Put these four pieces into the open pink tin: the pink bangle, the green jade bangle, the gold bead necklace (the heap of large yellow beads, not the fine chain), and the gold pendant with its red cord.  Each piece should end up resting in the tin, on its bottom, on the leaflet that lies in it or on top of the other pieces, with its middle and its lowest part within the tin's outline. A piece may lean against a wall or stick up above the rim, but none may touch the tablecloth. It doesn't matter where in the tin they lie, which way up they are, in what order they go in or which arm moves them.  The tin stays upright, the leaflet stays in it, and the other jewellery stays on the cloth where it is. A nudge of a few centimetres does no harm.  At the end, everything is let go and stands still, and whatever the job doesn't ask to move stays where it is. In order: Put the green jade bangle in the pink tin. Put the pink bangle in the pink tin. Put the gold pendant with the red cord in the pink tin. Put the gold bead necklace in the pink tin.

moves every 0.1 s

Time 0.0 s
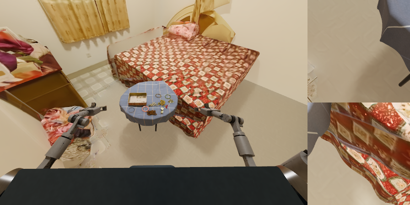C550 R602685391497567574600502502081e608632256 L388682392500566575600499501082e386631255 E500550

B505502507
R504502499 L497498502 B509505511
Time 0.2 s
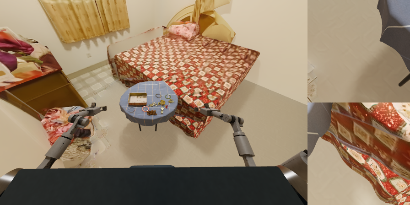C550 R602685391497567574600502503081e608632257 L387682391500566575600498501081e386631255 E500550

R504502499 L497498503 B513507514
R502501499 L498499502 B515509516
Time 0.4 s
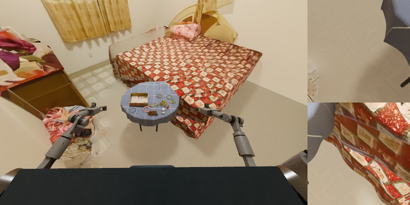C550 R603685392495567574600502504081e612631257 L389682389499566575600498503081e390631253 E500550

R502501500 L498500501 B516510517
R502501500 L498500501 B515510517
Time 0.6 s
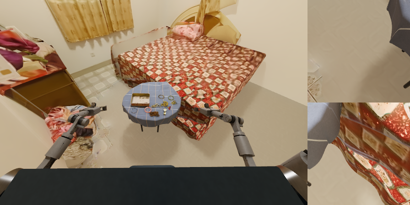C550 R602686390496567574600502503081e609632255 L388683390500566575600498502081e387632253 E500550

B516510517
B516510517
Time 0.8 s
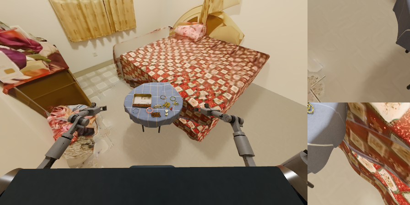C550 R602683391497567574600502503081e609630257 L388680392500566575600498501081e387629255 E500550

B516510517
B516510517
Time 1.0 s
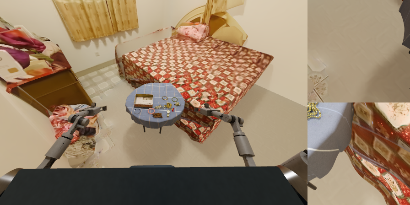C550 R599681393496567574600502504081e608627258 L385678390499566575600498503081e386627254 E500550

B515510517
B515510517
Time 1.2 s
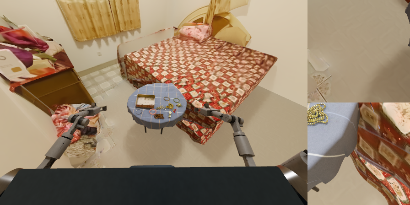C550 R600684393497567574600502503081e607630258 L386681393500566575600499501081e385630257 E500550

B515510517
B516510518
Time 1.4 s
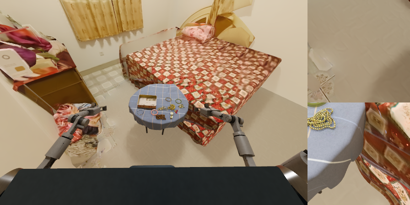C549 R605682396496567574600502503081e613629261 L391679394499566575600499502081e391628258 E500550

B516510518
B516510518
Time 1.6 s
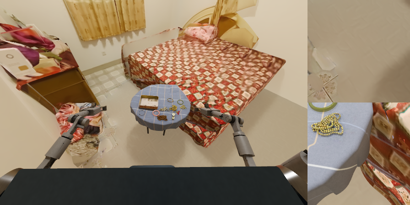C550 R598679391496567574600502504081e606625256 L384676389499566575600499502081e384625253 E500550

B516510517
B516510517
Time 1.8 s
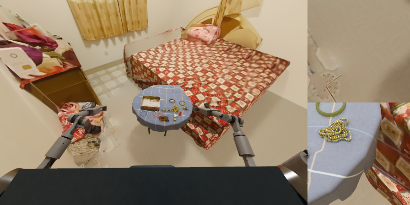C550 R601683392496567574600502504081e609630258 L387681390499566575600499503081e387630254 E500550

B516510517
B516510517
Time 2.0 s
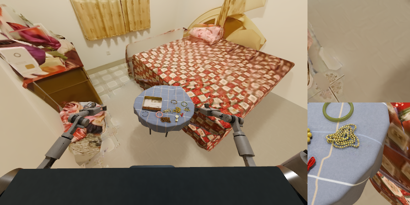C550 R601684390496567574600502503081e609630255 L387681388499566575600499502081e387630252 E500550

B515510517
B515510517
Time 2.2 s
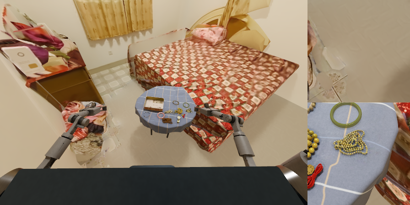C550 R601689392495567574600502504081e610636257 L387687388499566575600499503081e388635252 E500550

B515510517
B516510517
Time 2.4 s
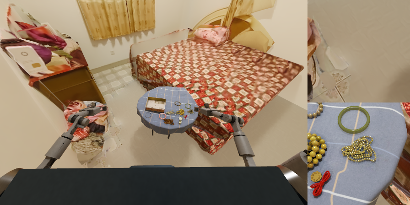C550 R604688393496567574600502503081e611634259 L390685393500566575600499502081e389634257 E500550

B516510518
B516510518
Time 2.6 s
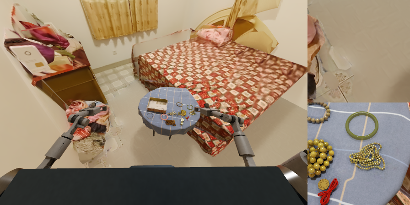C550 R599684391496567574600502503081e606631256 L385681390500566575600499502081e384630254 E500550

B516510518
B516510517
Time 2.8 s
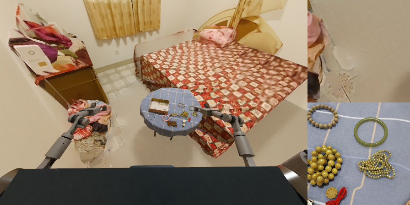C549 R601683393496567574600502504081e610630258 L387680390499566575600499503081e388629254 E500550

B516510517
B516510517
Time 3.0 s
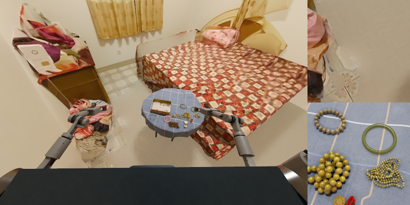C551 R601684391496567574600502503081e608630257 L387681391500566575600499502081e386630255 E500550

B516510517
B515510517
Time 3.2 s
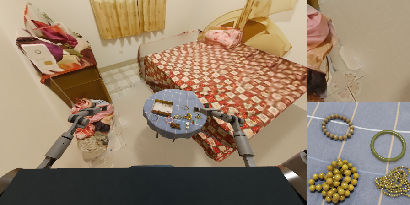C551 R600684392496567574600502503081e607630257 L386681391499566575600499502081e385630255 E500550

B515509517
B515509517
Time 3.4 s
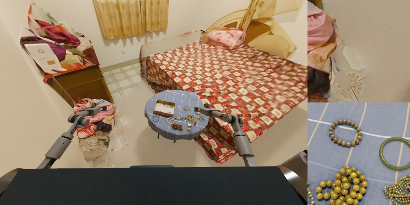C550 R600682393495567574600502504081e608629258 L386680390499566575600499503081e386628253 E500550

B516509518
B516510518
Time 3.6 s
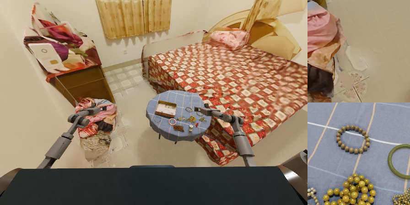C550 R604683396496567574600502504081e612630261 L390681393499566575600499503081e390629257 E500550

B516510517
B516510517
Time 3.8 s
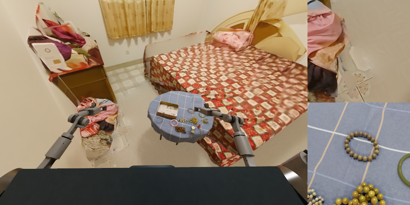C550 R604683388496567574600502504081e612629253 L390680386499566575600499502081e390629250 E500550

B516510517
B516510517
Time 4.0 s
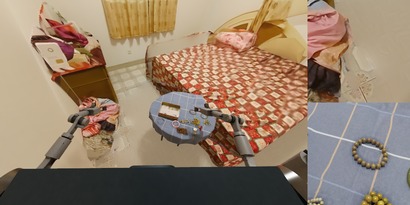C550 R603687392495567574600502504081e612634257 L389685388499566575600499503081e390633252 E500550

B516510517
B516510518
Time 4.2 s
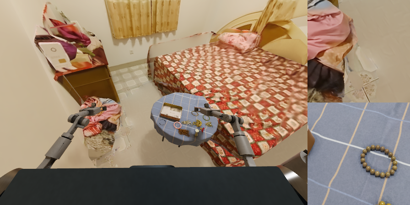C549 R600683396494567574600502506081e610630261 L386680389498566575600499504081e388629253 E500550

B516510518
B516510517
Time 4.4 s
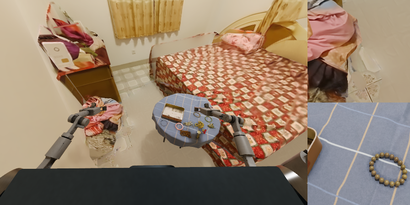C550 R601685392495567574600502504081e610632257 L387682388499566575600499503081e388631252 E500550

B516510517
B516509517
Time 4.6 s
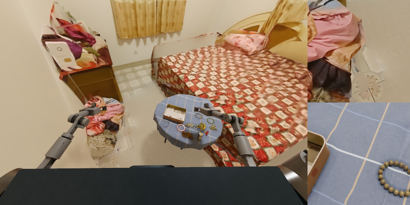C550 R601685392495567574600502504081e610632257 L387682388499566575600499503081e388631252 E500550

B516509517
B516509517
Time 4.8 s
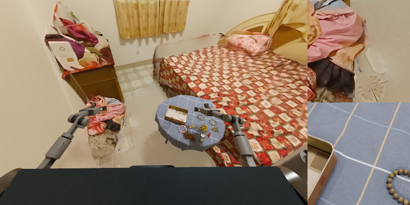C550 R602685389496567574600502503081e609631255 L387682388500566575600499502081e387631252 E500550

B515510517
B515510518
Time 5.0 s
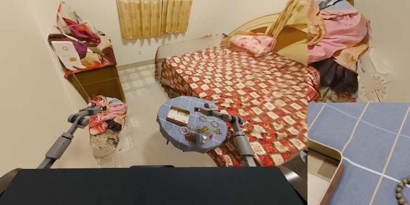C549 R599681396496567574600502504081e607628262 L385678394499566575600499502081e385627258 E500550

B516510518
B516510517
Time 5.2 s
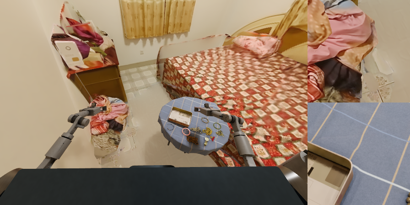C550 R603681394495567574600502504081e612627260 L389678391499566575600499503081e390627255 E500550

B516510517
B516510517
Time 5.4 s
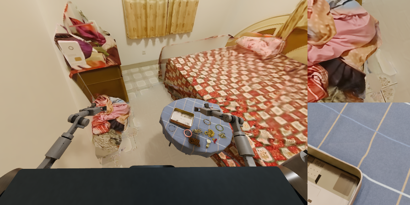C550 R609682396495567574600502505081e618629261 L394680391498566575600499504081e396628255 E500550

B516510517
B516509517
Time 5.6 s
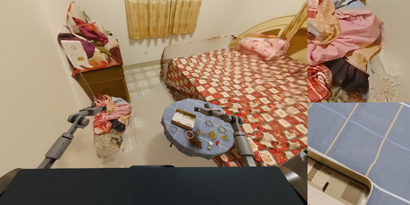C550 R603685392495567574600502504081e611632257 L388683388499566575600499503081e389631252 E500550

B516509517
B516509517
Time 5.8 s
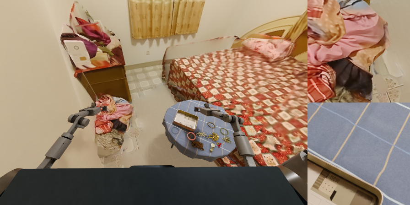C550 R599684391496567574600502503081e607630256 L385681390499566575600499502081e385630254 E500550

B511507513
B507505508
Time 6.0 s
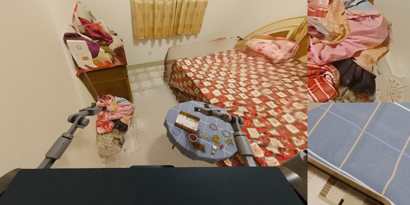C550 R603682392496567574600502503081e610629257 L389680390499566575600499502081e388628254 E500550

hold
hold
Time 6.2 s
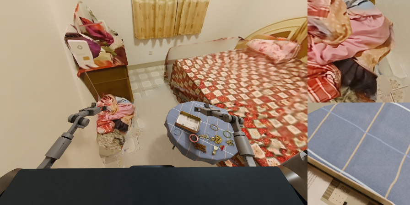C550 R603682391496567574600502503081e611629256 L389680390500566575600499502081e389628254 E500550

hold
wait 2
R511504493497501500500
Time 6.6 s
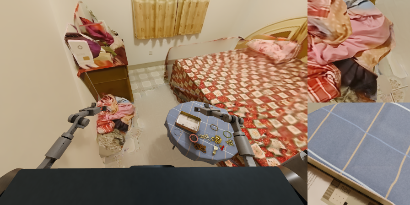C550 R604683391496568573600502503081e611629256 L389680390500566575600499502081e389628254 E500550

R521507487495503501500
R535510479492505501500
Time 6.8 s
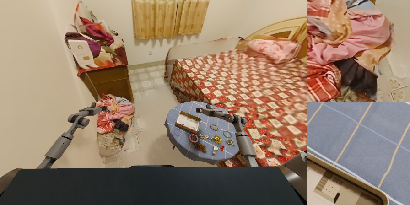C550 R609685387498571570600503500081e613629256 L389680390500566575600499502081e389628254 E500550

R545512472490505501500
R551513471489506501495e531494496
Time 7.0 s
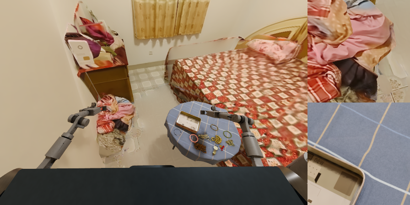C550 R619687381499577564600504496081e618628255 L389680390500566575600499502081e389628254 E500550

R552514470488506501495
R551513470488506500494
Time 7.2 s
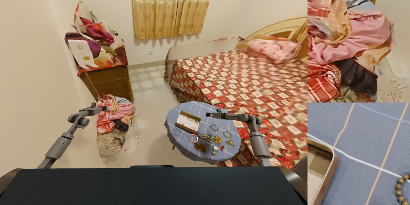C550 R629690375502582557600504491076e625626255 L389680390500566575600499502081e389628254 E500550

R551513469489506500500
R551513470489506501500
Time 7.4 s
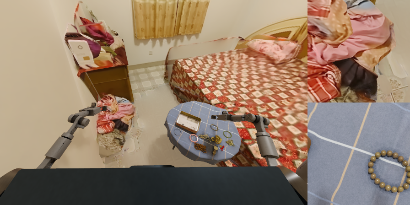C550 R640693369503587550599504486075e630624254 L389680390500566575600499502081e389628254 E500550

R552514469488506501500
R552513470488506501500
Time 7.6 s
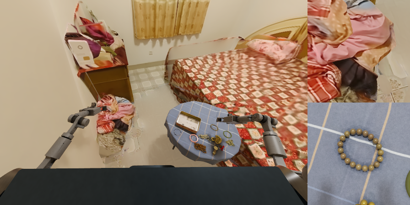C550 R651696362505591541598504481075e636622255 L389680390500566575600499502081e389628254 E500550

R551513469488506501500
R549515471489506501495
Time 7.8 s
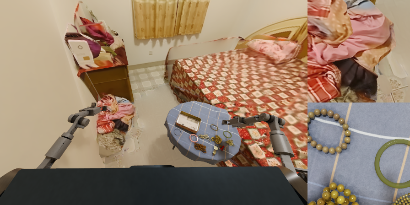C550 R661700356505594533597502477074e641620257 L389680390500566575600499502081e389628254 E500550

R548517472490505501495
R534518480491504501495
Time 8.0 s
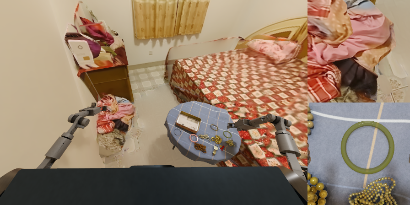C550 R671704350506596526596501473069e645617259 L389680390500566575600499502081e389628254 E500550

R521519487492504501500
R509511496496502500500
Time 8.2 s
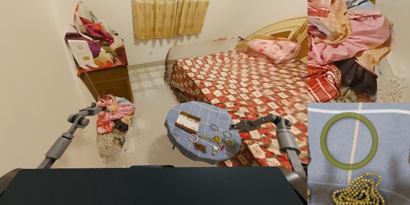C550 R674707348506598521596501470069e646616262 L389680390500566575600499502081e389628254 E500550

R502503499
hold
